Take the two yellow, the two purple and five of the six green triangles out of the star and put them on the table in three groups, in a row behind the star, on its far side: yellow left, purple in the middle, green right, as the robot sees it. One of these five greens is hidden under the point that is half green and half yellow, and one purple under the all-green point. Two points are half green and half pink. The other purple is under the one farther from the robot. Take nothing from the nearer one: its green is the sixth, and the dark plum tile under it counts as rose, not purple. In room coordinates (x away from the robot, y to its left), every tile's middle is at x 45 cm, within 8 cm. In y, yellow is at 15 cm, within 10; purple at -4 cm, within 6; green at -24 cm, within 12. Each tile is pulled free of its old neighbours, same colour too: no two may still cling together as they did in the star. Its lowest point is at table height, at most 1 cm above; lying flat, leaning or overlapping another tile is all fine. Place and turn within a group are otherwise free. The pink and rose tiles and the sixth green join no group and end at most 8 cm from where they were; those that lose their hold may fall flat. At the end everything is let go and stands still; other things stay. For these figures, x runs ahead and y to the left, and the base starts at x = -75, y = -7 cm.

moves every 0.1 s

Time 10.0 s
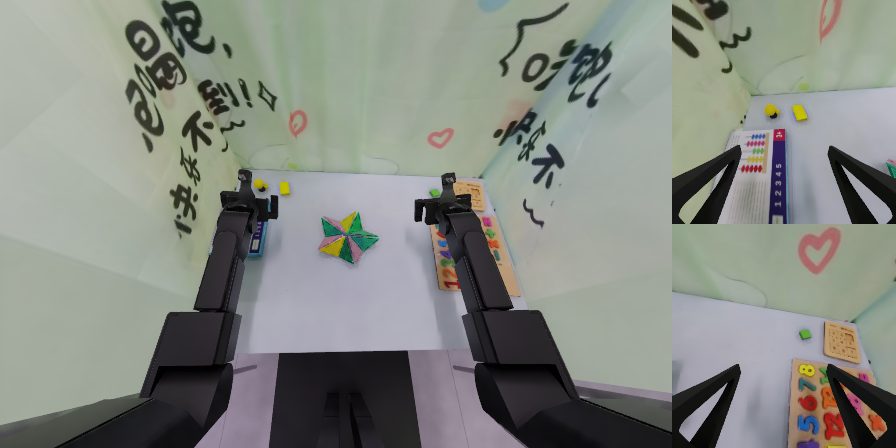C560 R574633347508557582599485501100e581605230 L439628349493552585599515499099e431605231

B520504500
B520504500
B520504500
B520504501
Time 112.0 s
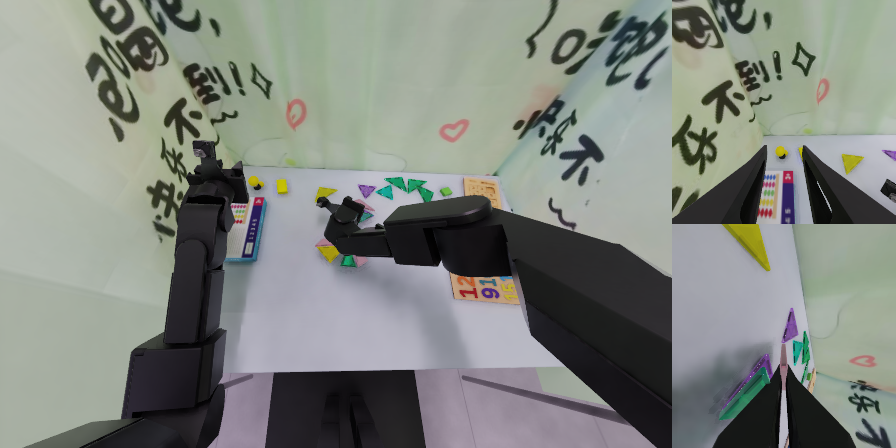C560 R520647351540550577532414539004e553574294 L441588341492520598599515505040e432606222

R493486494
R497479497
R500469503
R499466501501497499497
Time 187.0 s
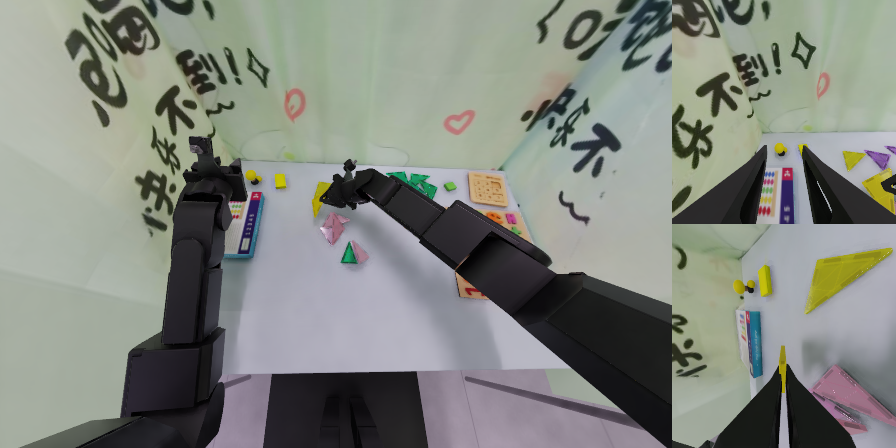C560 R487633350425562522564577500004e574585285 L440586342492520598599515505040e432606224

R480499557505532487497 L500504500
R480511551505526488497e441493516 L500503500
R482526544504521489497e436486517 L500503501
R494532522499513493497 L500503501
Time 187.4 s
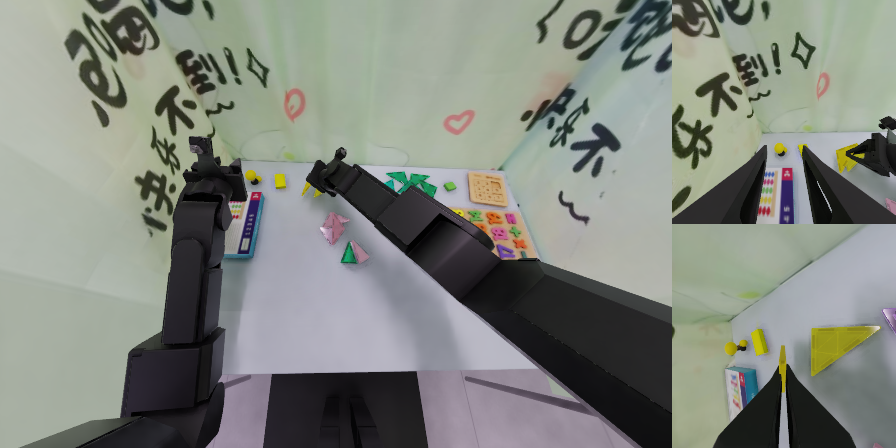C560 R478637369447568550572568483004e555582290 L440586342491520598599515506040e432606224

R505527505496504495497 L500503500
R510514504 L500504500
R507509504 L500503500
R504502505501501499514 L500503501
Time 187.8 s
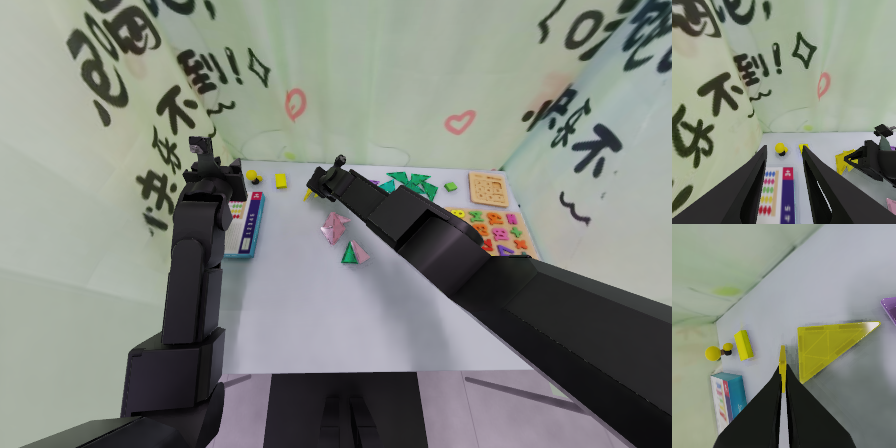C560 R480643369450571549573565480004e551581291 L440586342492520598599515505040e432606224

R503499505501501500509 L500503501
R502499503501501500507 L500503500
R502499503 L500504500
R501498503 L500503500
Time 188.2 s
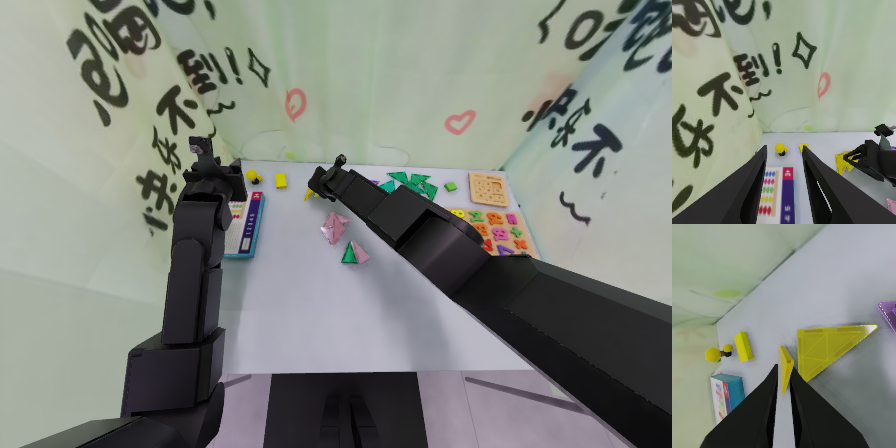C560 R480643369450571550573565480013e551581291 L440586342492520598599515505040e432606224

R502498503 L500503501
R502498503500500500514 L500503501
R501498504500500500514 L500503500
R502499503501501500508 L500504500
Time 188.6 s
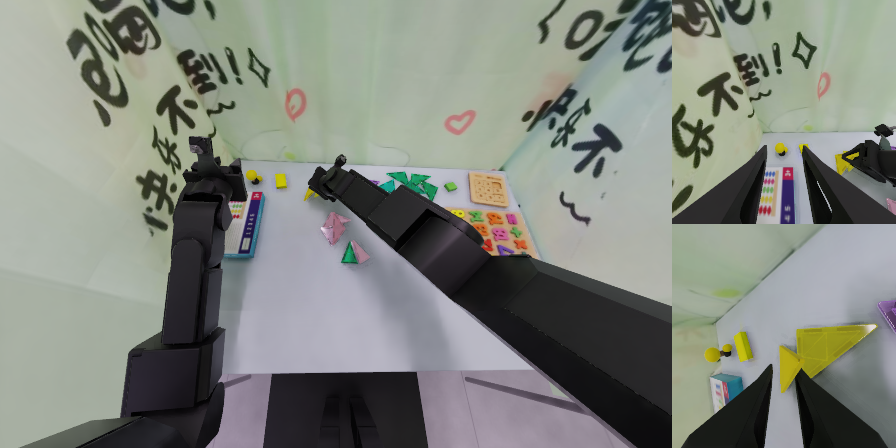C560 R480643369450571550573565480026e551581291 L440586342492520598599515505040e432606224

R502498504 L500503500
R501498503 L500503501
R501498503 L500503501
R501498503 L500503500
R501498503 L500504500
R501498503 L500503500
R501499502 L500503501
R501499502 L500503501
R501499502 L500503500
L500504500
L500503500
L500503501
L500503501
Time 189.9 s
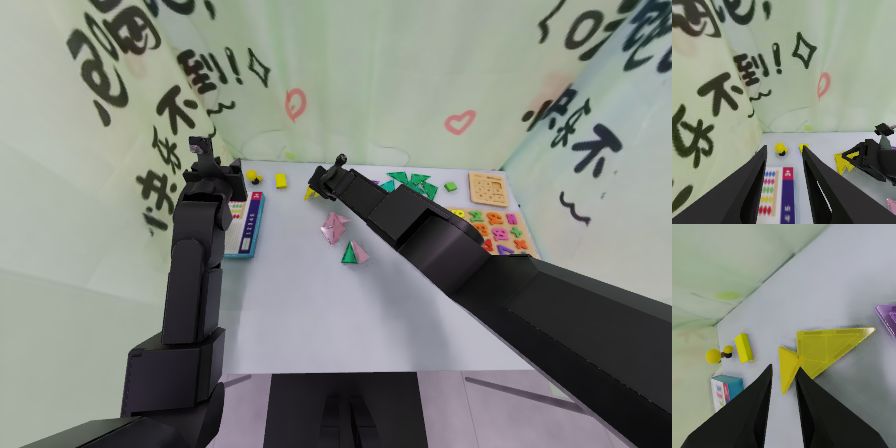C560 R481643370451571550573565480026e551581291 L440586342492520598599515505040e432606224

L500503500
L500504500
L500503500
L500503501
L500503501
L500503500
L500504500
L500503500
L500503501
L500503501
L500503500
L500504500
L500503500
L500503501
L500503501
R501498498 L500503500
R504495496 L500504500
R504487492 L500503500
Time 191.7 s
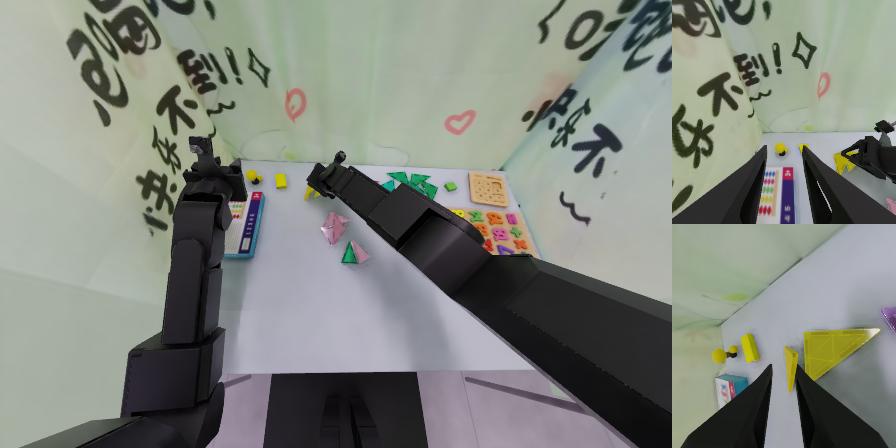C560 R480640370450570551573566480026e551581291 L440586342492520598599515505040e432606224

R511484491 L500503501
R512475488 L500503501
R508464488 L500503500
R523460494504499495500 L500504500
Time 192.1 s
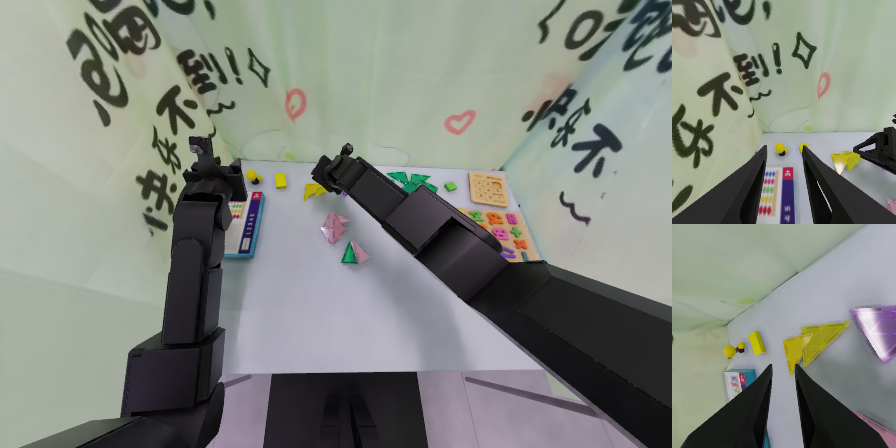C560 R486628367453572551574564478026e561583289 L440586342492520598599515505040e432606224

R542467497505500488500 L500503500
R560485498505502484500 L500503501
R562495497505502483500 L500503501
R560496496505501483500 L500504500
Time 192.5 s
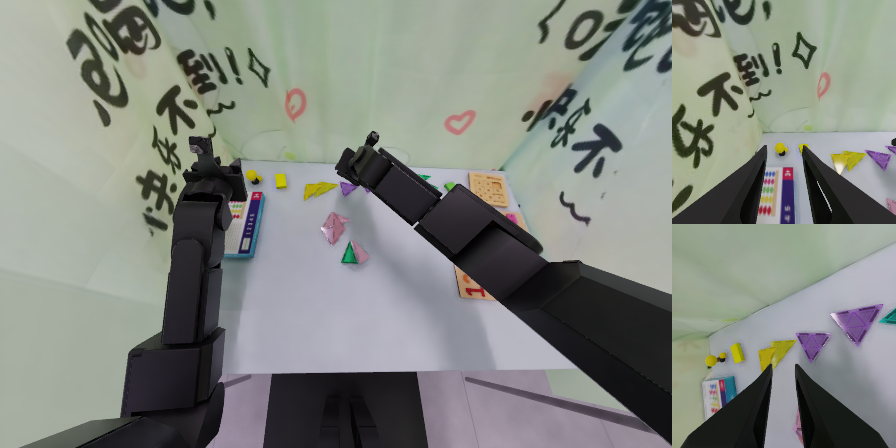C560 R506623367469577556583551477026e573582289 L440586342492520598599515505040e432606224

R561496496504501483500 L500504500
R563496497504503483500 L500503500
R562497498504503483500 L500503501
R560498495503503484500 L500503501
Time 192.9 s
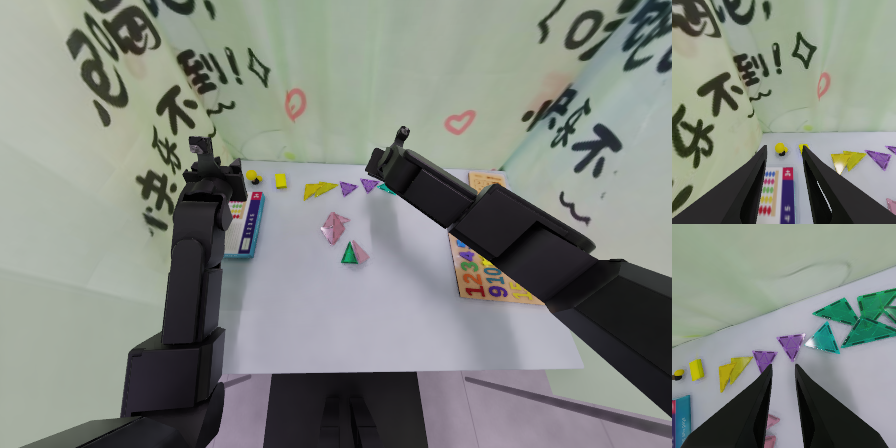C560 R531622367490578561591532475026e588577288 L440586342492520598599515505040e432606224

R563499495503503483500e532493490 L500503500
R564499496503504484500e531493488 L500504500
R561503493502505486500 L500503500
R562503493502505484500 L500503501
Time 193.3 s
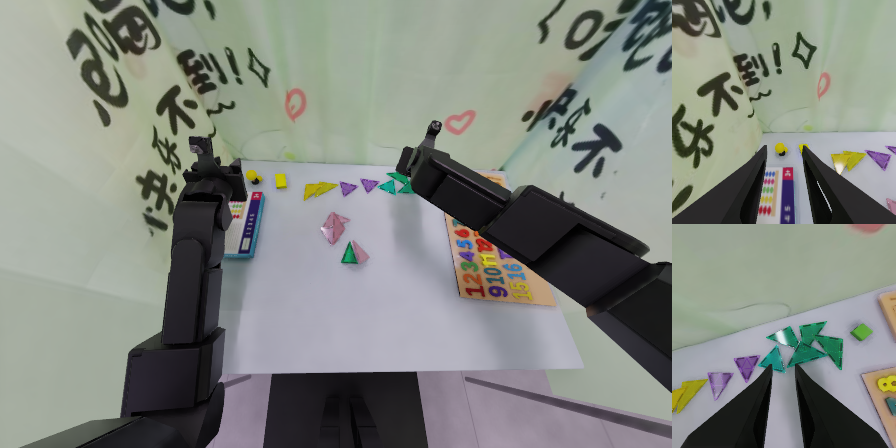C560 R555618368510575566594514470026e599573285 L440586342492520598599515505040e432606224

R565503494503505483500 L500503501
R540505494501503489500 L500503500
R516507494499501495500 L500504500
R500507496 L500503500
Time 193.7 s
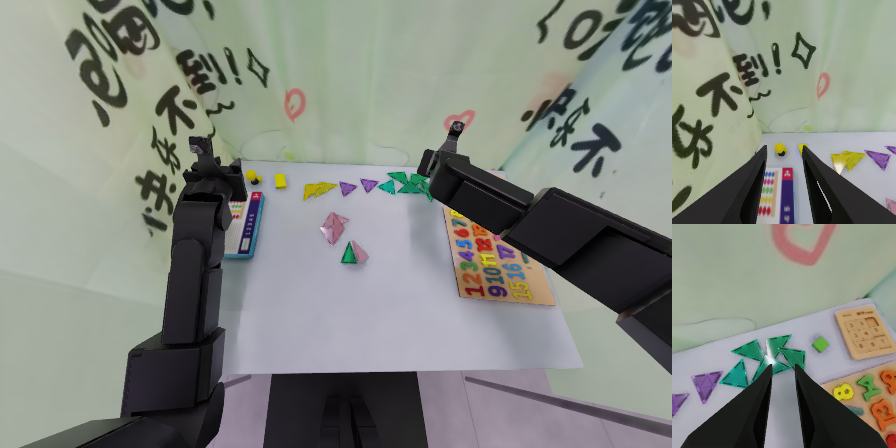C560 R573618367525570567593501464026e607570282 L440586342492520598599515505040e432606224

R498507496 L500503501
R498506496 L500503501
R498507496 L500503500
R498507496 L500504500
R499507496 L500503501
R499506496 L500503501
R499506496 L500503500
R499507496 L500504500
R499507496 L500503501
R499507496 L500503501
R499506496 L500504500
R498506496 L500504500
R499504498 L500503500
R499504498 L500503501
R499505497 L500503501
R499505497 L500503500
R499505497 L500504500
R499504498 L500503500
R499504498 L500503501
R499504498 L500503501
R499505497 L500503500
R499505497 L500504500
R499504498 L500503500
R499503498 L500503501
R499503498 L500503501
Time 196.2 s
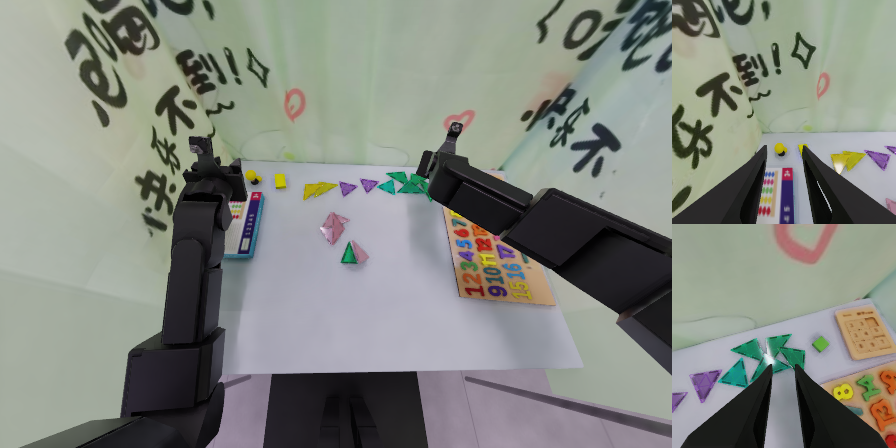C560 R572618367525570567594500465026e607570282 L440586342492520598599515505040e432606224

R499503499 L500503500
R499503499 L500504500
R500503499 L500503500
R500503498 L500503501
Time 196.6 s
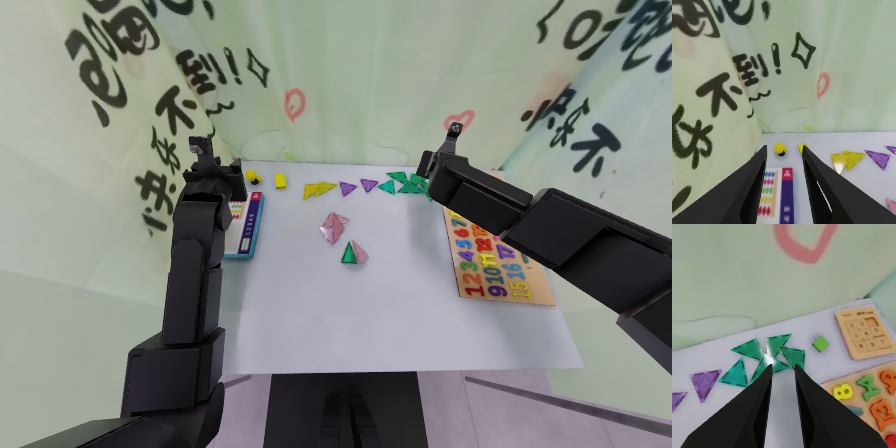C560 R572618367525570567594500465026e607570282 L440586342492520598599515505040e432606224

R500503498 L500503501
R500503498 L500503500
R499503499 L500504500
R499503498 L500503501
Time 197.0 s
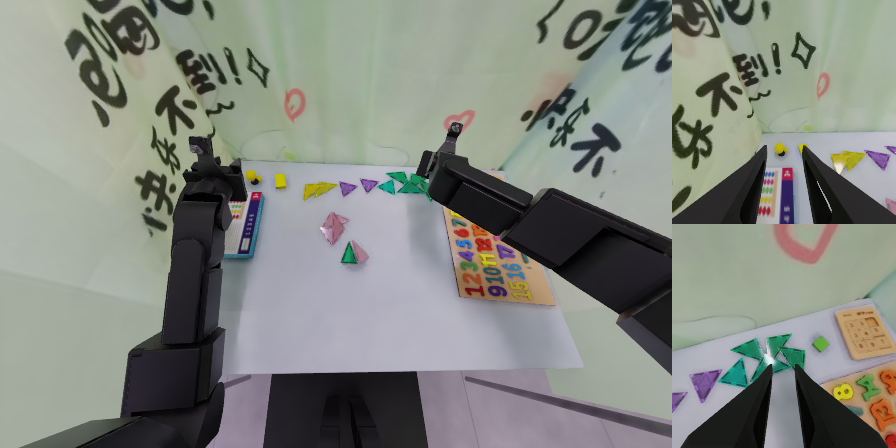C560 R572618367525570567594500465026e607570282 L440586342492520598599515505040e432606224

R499503498 L500503501
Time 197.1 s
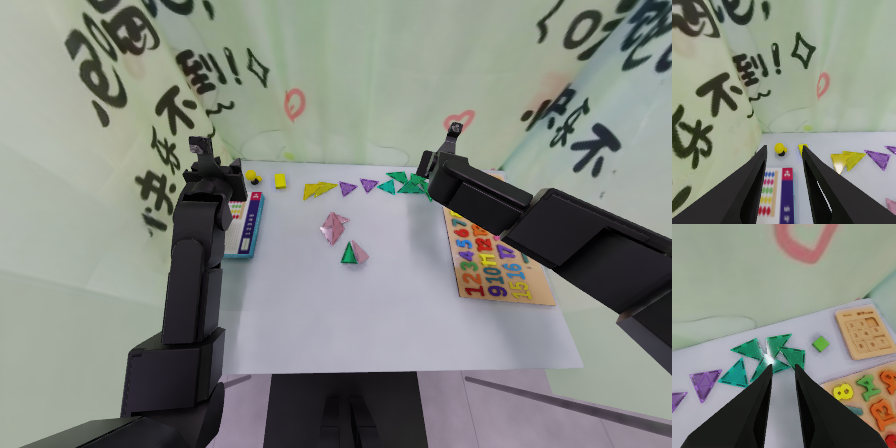C560 R572618367525570567594500465026e607570282 L440586342492520598599515505040e432606224

done
